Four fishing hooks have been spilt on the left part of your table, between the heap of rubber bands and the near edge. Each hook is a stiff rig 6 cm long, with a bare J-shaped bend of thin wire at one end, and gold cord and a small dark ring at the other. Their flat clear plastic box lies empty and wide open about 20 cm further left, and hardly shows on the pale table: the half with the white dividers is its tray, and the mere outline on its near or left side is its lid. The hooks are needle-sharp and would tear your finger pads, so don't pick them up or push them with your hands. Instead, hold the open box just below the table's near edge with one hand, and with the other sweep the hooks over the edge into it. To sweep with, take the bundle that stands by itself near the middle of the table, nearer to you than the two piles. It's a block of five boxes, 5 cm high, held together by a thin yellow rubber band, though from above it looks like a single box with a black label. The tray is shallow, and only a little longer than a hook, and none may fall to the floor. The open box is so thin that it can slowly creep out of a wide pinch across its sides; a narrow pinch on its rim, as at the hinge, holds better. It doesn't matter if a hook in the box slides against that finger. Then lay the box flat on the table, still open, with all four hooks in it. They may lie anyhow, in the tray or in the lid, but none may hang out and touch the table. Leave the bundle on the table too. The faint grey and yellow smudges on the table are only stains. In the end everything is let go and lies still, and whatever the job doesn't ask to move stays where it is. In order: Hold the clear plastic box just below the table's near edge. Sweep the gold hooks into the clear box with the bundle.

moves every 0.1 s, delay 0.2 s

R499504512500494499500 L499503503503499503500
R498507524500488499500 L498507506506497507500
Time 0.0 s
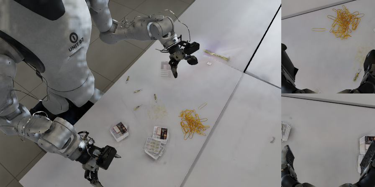C555 R480695296572558461454498411121e368688351 L561692416552558438422502437121e462681483

R495511531500485499495 L498507507508496510488
R496512533500483498495 L498508508509495511488
R496510522501489500500 L499505505506497507493e517492514
R495510521500490500500 L499506505506497507491e520488519
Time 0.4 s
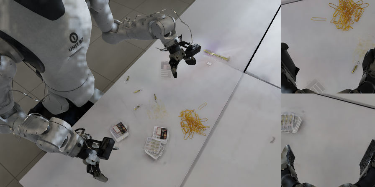C555 R480698309581555478475499403117e362687352 L559696420546572448427499432110e466680483

R496510529500485499500 L497511511510496510492
R496509523501489500500 L498507507507498508495
R497509523500489499495 L499505505506497508492e522487513
R497511532500484498495 L498510509509495511493e528480519
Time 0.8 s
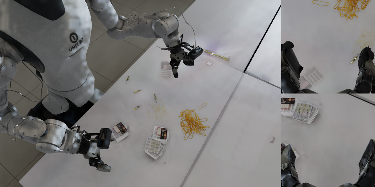C555 R478701318583555491490499400116e356685351 L558698422540581458430497429102e474677487

R496511524501488500500 L499508509508498507495
R497510523501489500500 L499507507507497507491
R497510531500485498500 L497510509509495511492e536462527
R497510524500488499500 L500507510508498507495e530466522
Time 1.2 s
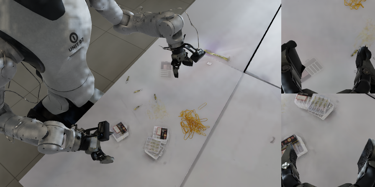C555 R477704329585552508509499400112e352683350 L557701425530590468435495424092e484670492

R496510524500488500494 L501507512509498507492
R497510531501485499494 L496509510510495511492
R498508523501489499500 L500506509508496507495e524470507
R498508523500489499500 L501506511508497507492
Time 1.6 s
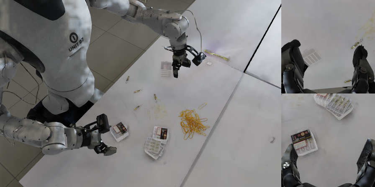C555 R476708341582551525530499405107e351682347 L555705428518597481440495420082e495658498

R497510531500484498500 L498508512509496510492
R498509523500488499500e500495481 L500505509507497507495
R498508519500490500500e500493478 L501505511508496508492e521471495
R497508525500487499500 L497508513510495512492e526465490
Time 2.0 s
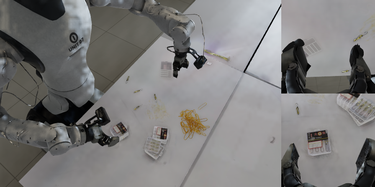C555 R475711351578549539545499411106e351681344 L555707432508599492444497417073e504646498

R498506518500491499500 L501509521512493510486
R500503504e499493484 L500509522510492509490
Re497491481 L495512527506489506480
L494514532503487501484
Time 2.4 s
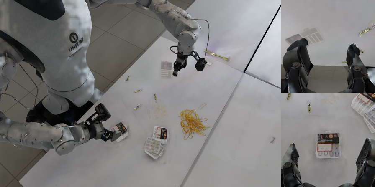C555 R474713357574548548555498416106e352679338 L552712438490599505452499412058e510637497

L491515533501488500490e490485523
L489514532500489500483e489483522
Re498493488 L491511533501490500485
Re498492486 L491509528501491500491
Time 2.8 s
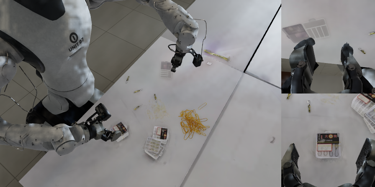C555 R474713357573548548556498417106e351677334 L550717450489599504469500405037e508632502

L493508522501493500500
L496504512501496500500
L496503510500496500490
L496503509499496500490
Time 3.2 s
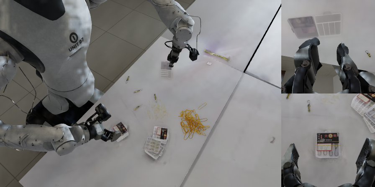C555 R474713357573548548556498417106e351676332 L547720459488599504479502402028e505628508

Re499494490 L497504512501496500493
Re499494490 L497503509
L498502507500498500500
L498502507500498500500
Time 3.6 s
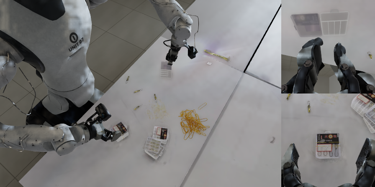C555 R474713357573548548556498417106e351675331 L546721463488599503484501401018e504626510

L498503507500497500500
L497503506
L498501505
L499500502
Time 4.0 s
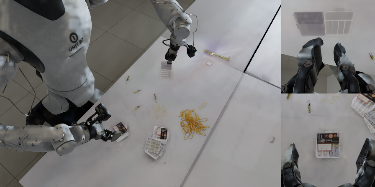C555 R474713357573548548556498417106e351675330 L545723465488599503487501401018e503625511

hold
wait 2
R501512502 L498510501
R503524505 L496521502
R503530506 L493530504
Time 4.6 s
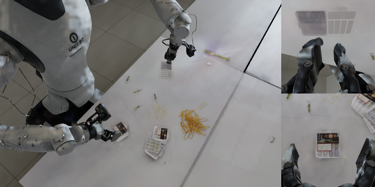C555 R474715357574548548555497417106e352675330 L545724466489599502487501401018e502626511

R503526505501499501500 L493532505
R501517503e506501497 L495522504
R501515501e504500495 L497518503
R500517500 L499517502
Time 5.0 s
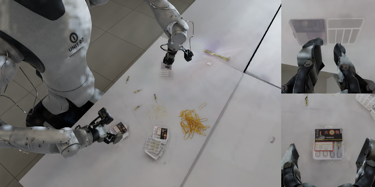C555 R475725359573548549556499417106e354677332 L543734467488599503487501401018e503630509

R499517500 L497516502
R501513501 L499510502
R501511501 L499505502
R500508501 L500503501
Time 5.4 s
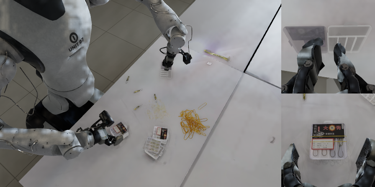C555 R475731358573549548556499417106e355678331 L543739467488599502487501401018e503633508

R500507502 L499503501
R500507502e503499495 L499503501
R501507502e503498494 L500503501
R500505500 L500503501
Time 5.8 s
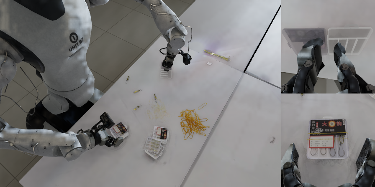C555 R475734359573548548556499417106e356678331 L543740467488599502487501401018e503634508

L499504501
L499503502
L499502502
hold
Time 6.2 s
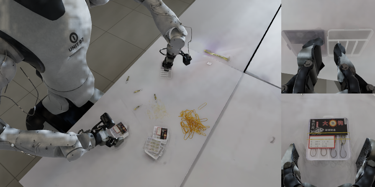C555 R475735359573548549556499417106e357678330 L543741467488599502487501401018e503634507

hold
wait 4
R500500500500500500460 L500501500
R500500500500500500460 L500502500
R500500500500500500460 L500501500500500500482
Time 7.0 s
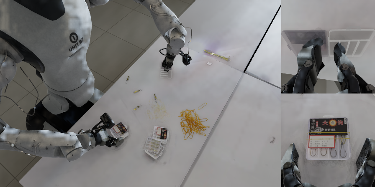C555 R475735359573549549556499417093e357678330 L543741467488599503487501401018e503634507

R500500500500500500460 L500501500500500500482
R500500500500500500460 L500501500500500500492
R500500500500500500460
R500500500500500500460
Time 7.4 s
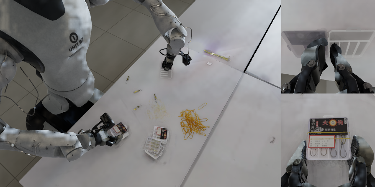C555 R475735359573549549556499417073e356678330 L543742467488599503487501401005e503634507

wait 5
R499489501 L497491500
R498478502 L495482501500499500496
R492476513502498496490 L485484503500491500496
R485483523504496494490 L476491504500485500496
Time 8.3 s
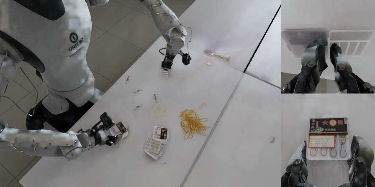C555 R474732359572549549556499417073e355677330 L542739468488599503488501401005e502632509

R478490529505495495490 L467497508500484501496
R478491531505495495490 L466498508500483500496
R486495520504497497490 L478498507501490500496
R486495520504497497490 L477498506501491501496
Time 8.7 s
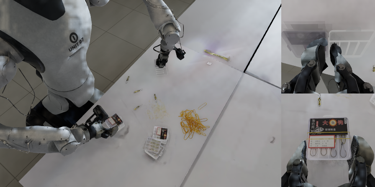C555 R467726369573540555561498421073e349674330 L530737469488599499514500401005e499625514

R483493525504496495490 L473497505500484500496
R486495521503497498490 L478498506501490501496
R486495520503497498490 L477499507501491501496
R483491525504497495490 L471498506500485500496
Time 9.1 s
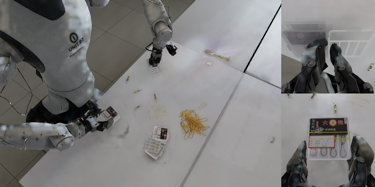C555 R462725377572534560564499424073e345672331 L521736472488599498529501404005e497618517

R486495520504497497490 L476499507501490501496
R487496519504497497490 L475499506500490501496
R485493522504497496490 L471498504500484500496
R487496518503497498490 L461499507501486501496
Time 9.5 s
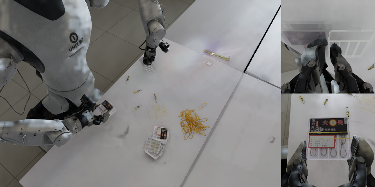C555 R457722384572527564567498426073e342670332 L513736473489599494547500412005e495612518

R496497507 L460500504500490501496
R500498500 L464500504500492501496
L465499503500493501496
L463499502500493501496
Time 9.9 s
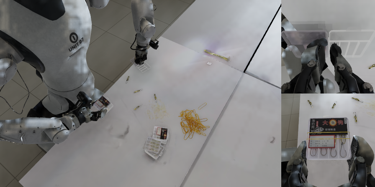C555 R453721388570524567569499428073e341670333 L498736475490599493562500422005e494607519

L460500501500493502496
L473500501500496501496
L474499501500496501496
L469500500500493500496
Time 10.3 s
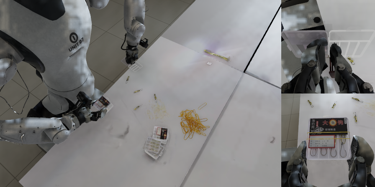C555 R453721388570524567569499428073e341670332 L485737475490599492569501428005e494605519

L459500500500492502496
L471500499500496502496
L473500500500496501496
L469500499500493500496
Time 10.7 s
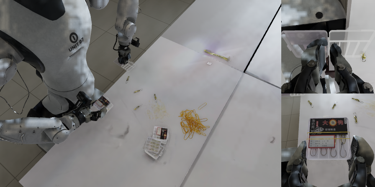C555 R453721389570524567569499428073e341670332 L474737476491599491575501434005e494607519

L459500499500493502496
L467508492498496499496
L475516485496497497496
L486512490497498498496
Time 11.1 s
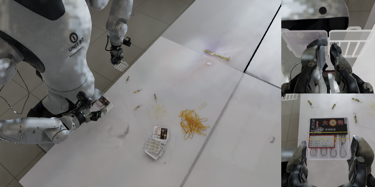C555 R453721389570524567569499428073e341670332 L462739475495599490580498440005e494612519

L492511492498500498496
L495514489498500496496
L493514487497500497496
L495509493
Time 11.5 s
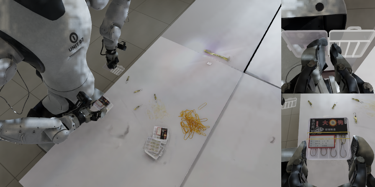C555 R453721389570524567569499428073e341670332 L458744470500599485581492442005e492622520

L497507495499500498496
L498507494499500497496e492512502
L496507495499500498496e492511503
L497506496499499499496
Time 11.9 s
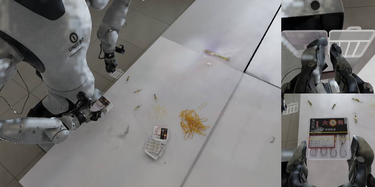C555 R453721389570524567569499428073e341670332 L456748467503599483580488441005e491629520

L499505496499500499496
L500505495498500498496
L500505495
L498504497
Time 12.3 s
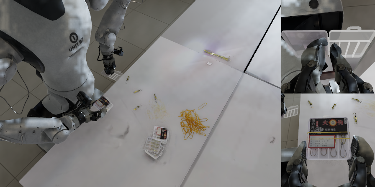C555 R453721389570524567569499428073e341670332 L455750465505598481580485442005e488632520

L500502499
hold
hold
hold
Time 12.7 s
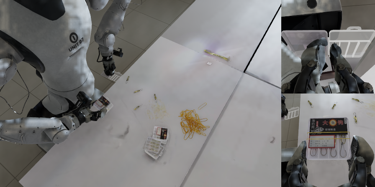C555 R453721389570524567569499428073e343671333 L455751464505598481580485442005e488634520

hold
R509502512499497501490 L501500492
R518504523497493502490 L501500485500500499496
R524503528497492501490 L502499484
R525504528497492501490 L502498489
R525505529497492501490 L503499492
R516502517498495500490 L502499494
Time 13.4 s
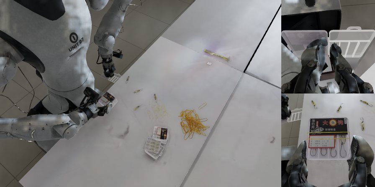C555 R461723398562529573577498436073e350677336 L455751461506598481580484442005e487636519

R516502517498495500490e525509497 L501499496
R519506524496492502490e534511498 L501499497
R524503530496491501490 L501499497
R516501518498495500490 L501499497
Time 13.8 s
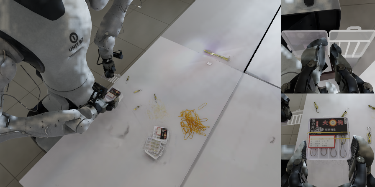C555 R468725407554533577582498443073e361683338 L455751460506598481580484442005e487637519

R514503518498495501490 L501499498
R518506523497492502490e539505498
R524502530497491501490e548504498
R516503516497494500490
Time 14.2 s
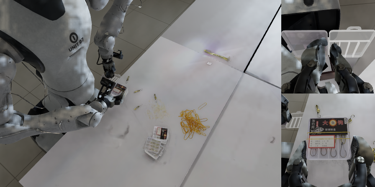C555 R475726416546536581587498451073e373686340 L455751459506598481580484442005e487637519

R515503517497494500490
R518506523496493502490
R524503530497491501490e549496507
R515502518498495500490e535494496
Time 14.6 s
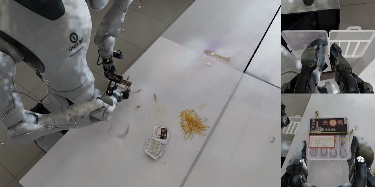C555 R482728424538541583592497460073e388687341 L455751459506598481580484442005e487637519

R515505515496495500490
R517507523496492502490
R518503523497493501490
R519503522497493501490e543485509
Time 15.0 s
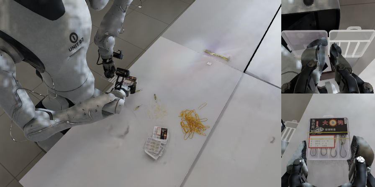C555 R488729433529544585595498469073e403685344 L455751459506598481580484442005e487637519

R521507525496492502490e550479513
R518504518496493500490
R510508510498496500490
R506517506498498500490
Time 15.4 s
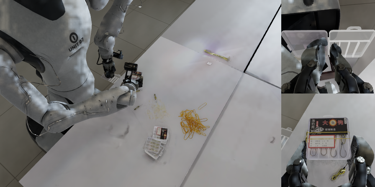C555 R496730442520546586598498478073e418680350 L455751459506598481580484442005e487637519

R503515504e515490503
R501509501e512491497
R496506498
R491503500
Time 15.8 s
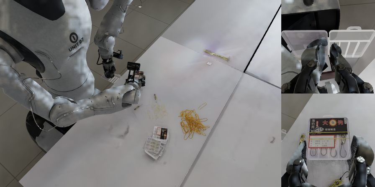C555 R497735443518547586598499480073e423677352 L455751459506598481580484442005e487637519

R487502502
R484502502499501501490
R482502501499506501490
R482501500500511500490e474512483
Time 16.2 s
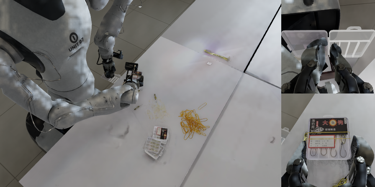C555 R493735444519548586598498480073e420678349 L455751459506598481580484442005e487637519

R481501501500511500490e473511485
R480503502499507500490
R484502502500506501490
R491503501500504501490
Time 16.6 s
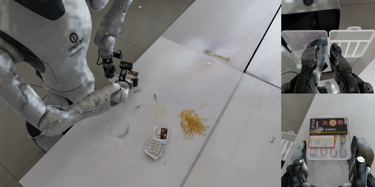C555 R487735445532548582594498465073e412682345 L455751459506598481580484442005e487637519

R493503501499503500490
R493502500499504500490
R491502500499504500490
R491503501499504500490
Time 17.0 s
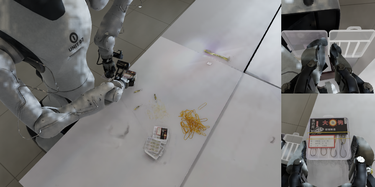C555 R484735445537548580591498459073e406684344 L455751459506598481580484442005e487637519

R491503502500504501490
R492503501500503501490
R495503500
R497502499
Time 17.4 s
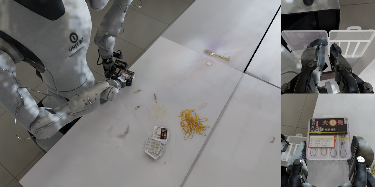C555 R482735446541547578589499454073e402685344 L455751459506598481580484442005e487637519

R498502499
R499503500
R499503500
R499502500
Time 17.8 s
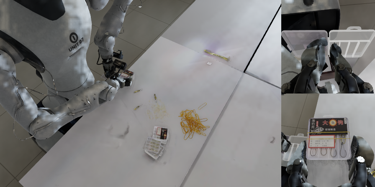C555 R481735446541548578589499454073e402685344 L455751459506598481580484442005e487637519

R499502500
R499502500
R499502500
R499502499
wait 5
R503495499499499500490
R506488499500497500490
R517488498500493499490
R529489497501490499490
R526490498502495498490
R524491498502496498490
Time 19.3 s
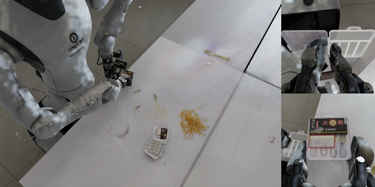C555 R484734445531550581593500464073e407684344 L455751459506598481580484442005e487637519

R520492500502493499490
R524490499501494498490
R517491501501497498490
R513491502502498499490
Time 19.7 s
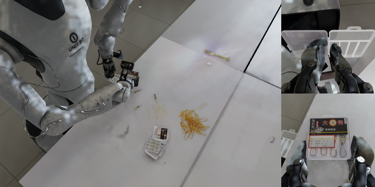C555 R491734443525550583596499472073e416680345 L455751459506598481580484442005e487637519

R512491502502497499490
R513491502502497499490
R512491502502497499490
R511492502502497499490
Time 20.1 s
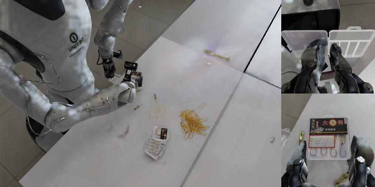C555 R495734443521550584597499476073e422677347 L455751459506598481580484442005e487637519

R511492502502497499490
R510492503501497499490e517487501
R508492503e512490499
R505493503
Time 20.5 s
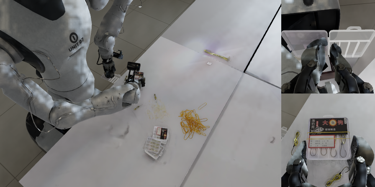C555 R498733442518549585598500480073e426675349 L455751459506598481580484442005e487637519

R502493504
R502492505
R502492505
R502494503
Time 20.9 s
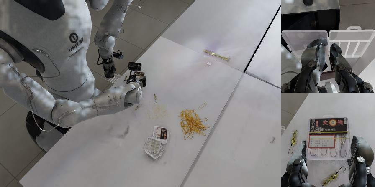C555 R498733442517550585598499480073e428673349 L455751459506598481580484442005e487637519

R501496502
R501497501
hold
hold
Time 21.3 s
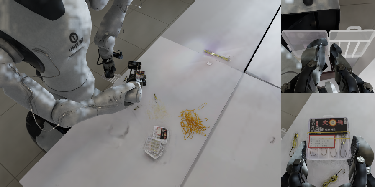C555 R499732443518549585598499481073e428673348 L455751459506598481580484442005e487637519

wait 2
R494501498500506500490
R487501496500512500490
R479503496501515501490
R478503496501517500490
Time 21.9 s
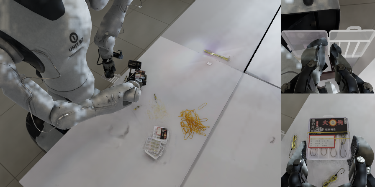C555 R498731442526549583596498472073e423676346 L455751459506598481580484442005e487637519

R481508498501511500490
R486515499501504501490
R494514499
R496511499
